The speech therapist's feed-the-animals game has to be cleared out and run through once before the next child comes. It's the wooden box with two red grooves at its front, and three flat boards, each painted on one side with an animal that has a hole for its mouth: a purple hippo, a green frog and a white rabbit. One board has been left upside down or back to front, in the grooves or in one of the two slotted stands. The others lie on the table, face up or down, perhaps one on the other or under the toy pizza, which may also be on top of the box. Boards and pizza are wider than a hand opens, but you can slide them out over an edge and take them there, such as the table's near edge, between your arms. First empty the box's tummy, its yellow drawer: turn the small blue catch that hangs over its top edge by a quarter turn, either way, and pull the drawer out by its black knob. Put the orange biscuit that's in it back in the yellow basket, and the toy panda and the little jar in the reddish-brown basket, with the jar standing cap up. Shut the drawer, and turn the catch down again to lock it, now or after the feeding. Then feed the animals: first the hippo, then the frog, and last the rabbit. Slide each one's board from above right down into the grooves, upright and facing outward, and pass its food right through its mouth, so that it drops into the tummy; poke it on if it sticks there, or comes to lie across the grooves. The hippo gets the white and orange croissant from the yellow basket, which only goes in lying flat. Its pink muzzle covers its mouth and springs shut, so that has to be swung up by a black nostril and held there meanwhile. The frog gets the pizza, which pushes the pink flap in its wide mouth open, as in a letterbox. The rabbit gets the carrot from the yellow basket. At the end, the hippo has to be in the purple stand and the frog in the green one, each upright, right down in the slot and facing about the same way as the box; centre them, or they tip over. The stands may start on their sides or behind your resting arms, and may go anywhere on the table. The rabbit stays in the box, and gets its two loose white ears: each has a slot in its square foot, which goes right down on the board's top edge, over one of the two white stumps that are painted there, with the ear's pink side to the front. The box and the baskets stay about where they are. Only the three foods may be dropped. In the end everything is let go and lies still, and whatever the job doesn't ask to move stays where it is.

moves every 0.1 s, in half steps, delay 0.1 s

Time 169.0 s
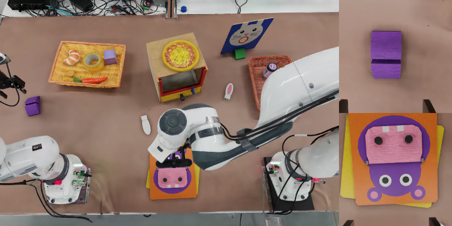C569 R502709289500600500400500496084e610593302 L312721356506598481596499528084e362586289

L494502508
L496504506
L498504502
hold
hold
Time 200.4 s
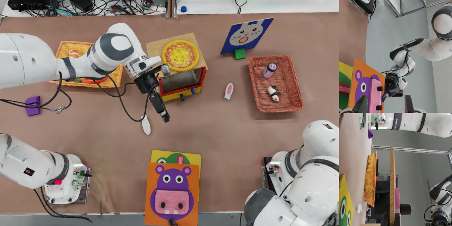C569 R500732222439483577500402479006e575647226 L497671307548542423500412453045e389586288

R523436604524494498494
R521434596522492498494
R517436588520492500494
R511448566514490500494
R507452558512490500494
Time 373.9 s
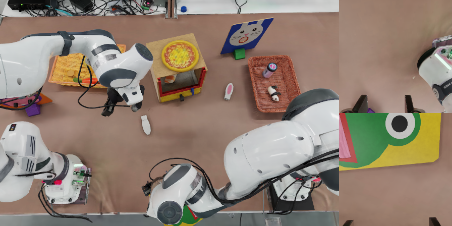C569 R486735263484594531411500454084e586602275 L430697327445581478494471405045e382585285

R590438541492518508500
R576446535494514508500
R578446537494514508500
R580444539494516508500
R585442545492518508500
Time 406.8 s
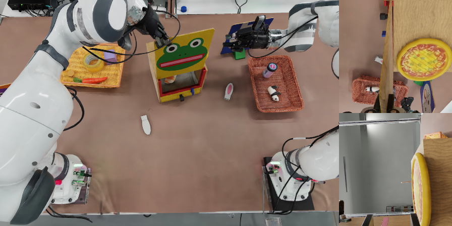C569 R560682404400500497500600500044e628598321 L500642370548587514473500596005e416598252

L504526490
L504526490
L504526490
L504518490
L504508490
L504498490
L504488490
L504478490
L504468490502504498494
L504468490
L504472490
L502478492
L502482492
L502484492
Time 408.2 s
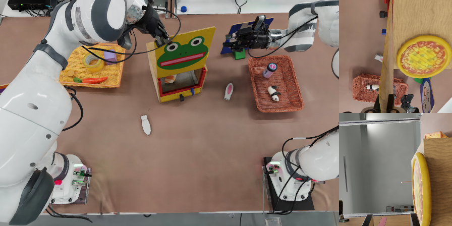C569 R560682404400500497500600500044e628598321 L500641370548586514473499596005e416598252

L502484492
L502486492
L500490492
L498496494
L498500496
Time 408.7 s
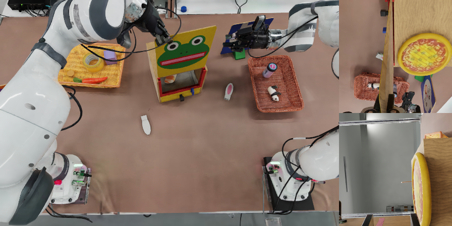C569 R560682404400500497500600500044e628598321 L500638369549586514474499597005e415598252

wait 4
L500508500
L500514500
L500518500500498498495
L500524500
L500524502
L500520504
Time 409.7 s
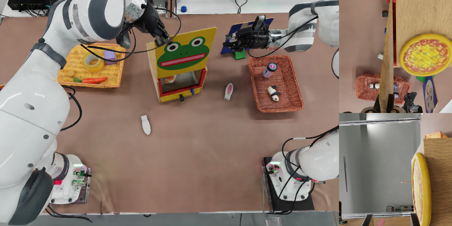C569 R560682404400500497500600500044e628598321 L500639368549586512475500597005e415598251

L502516504
L502514504
L504512504
L502512506
L500508506
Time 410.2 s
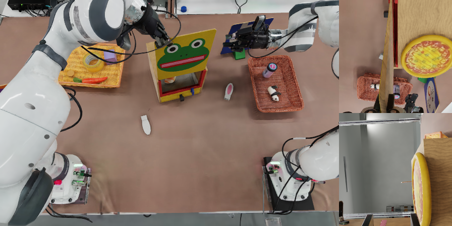C569 R560682404400500497500600500044e628598321 L500641368550586512475501597005e415598251

L500504506
hold
hold
hold
hold
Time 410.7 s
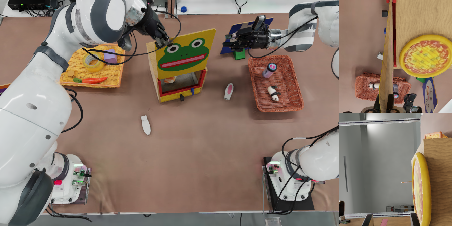C569 R560682404400500497500600500044e628598321 L500641369550586513474500597005e415598251

hold
hold
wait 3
L498506502
L498510502
L498516502
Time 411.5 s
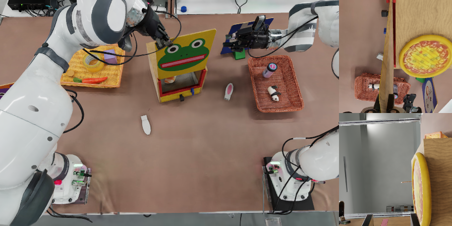C569 R560682404400500497500600500044e628598321 L500642369550586514474500597005e416598250

L498520500
L500516500
L502518500
L502518500
L502516500
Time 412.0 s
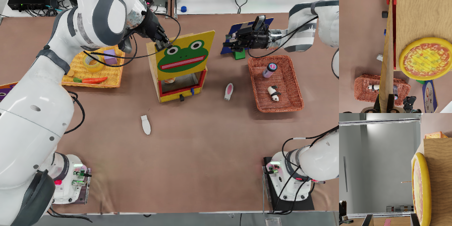C569 R560682404400500497500600500044e628598321 L500644369550586513474500596005e416598250

L502512500
L500506500
hold
hold
hold
hold
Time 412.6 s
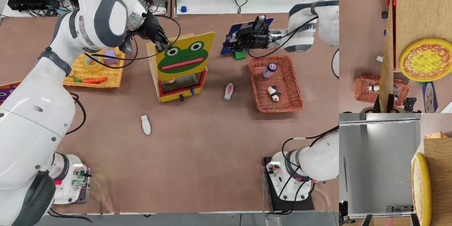C569 R560682404400500497500600500044e628598321 L500646369550586513474500597005e416599250

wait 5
L498516502
L498534502
L498548502
L498558500
L498558500
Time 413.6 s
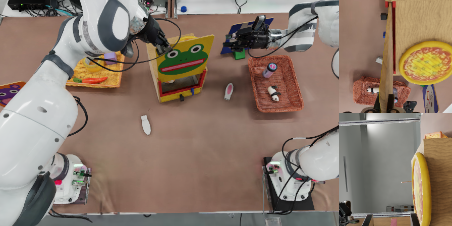C569 R560682404400500497500600500044e628598321 L500650369549586514474500597005e417599250

L500554500
L500552500
L502552500
L502552500
L502552500
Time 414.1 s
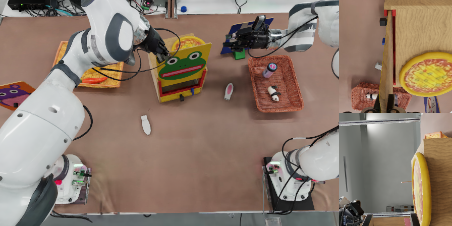C569 R560682404400500497500600500044e628598321 L500661368549586514474500597005e417600249

L502552502
L504552502
L504552502
L504550504e506500514
L504536504e504498512
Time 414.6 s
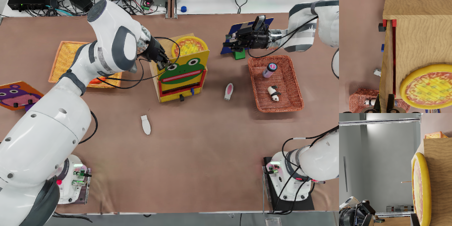C569 R560682404400500497500600500044e628598321 L499671368549586514474499596005e419600249

L506530504
L506524504
L506518504
L506516504
L506516504
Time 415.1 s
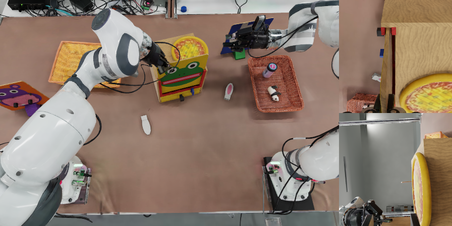C569 R560682404400500497500600500044e628598321 L499677368549586515473498596006e420601249

L506516504
L506518504
L506518502
L506516502
L506512502
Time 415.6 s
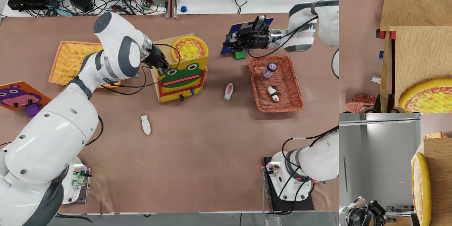C569 R560682404400500497500600500044e628598321 L499680368549586515473498596006e420601250

L506506502
L506506502
L506506502
L506506502
L506506500
L506506500
L504506500
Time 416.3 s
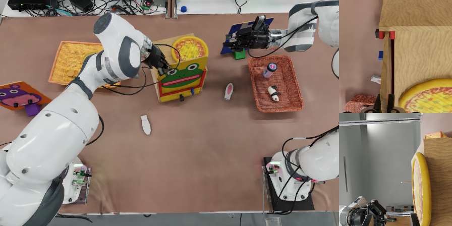C569 R560682404400500497500600500044e628599321 L500680369549586515473498596006e421602250

L504506500
L504506500
L504506500
L504506500
L504506500
R484526500 L504506500498502498524
R468550500 L504506500498502498524
R464558502 L504506500498502498524
R446574503 L508502492494504498515
R436576511 L514494484494504496500
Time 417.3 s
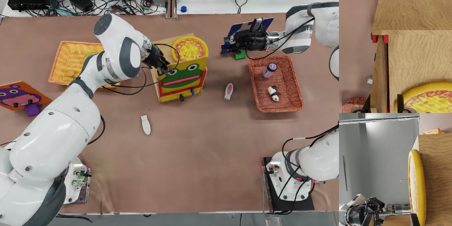C569 R558687402400501495501600498044e626600323 L498682371548586517472497596029e421602251

R438566519504504500500 L516490482494504496500
R434552523506506500500 L516488482494504494500
R438536525506506500500 L514488484496504496500
R442524523506506500500 L510490488496504496500
R450520521506508500500 L504492492
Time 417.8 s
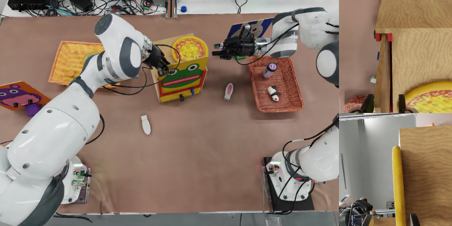C569 R548694401400500493501600498044e622604327 L500682369550586514474499597030e420601252

R460516522506508500500 L500494496
R466516522504508500500 L496498500
R468516522504508500500
R468516522504508500500
R466516522504508500500
